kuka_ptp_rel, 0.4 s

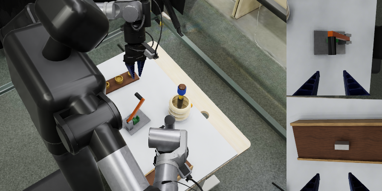R joints -6 -68 31 -129 -46 72 47, 232 -274 154, 13 1 -99, -99 -6 -13, 41. L joints -48 44 -35 -89 86 89 126, 335 95 242, -23 -47 -85, -94 -12 32, 36. Camera -134 -641 1369, 32 47 -83, 83 -56 0

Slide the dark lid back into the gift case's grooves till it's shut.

END
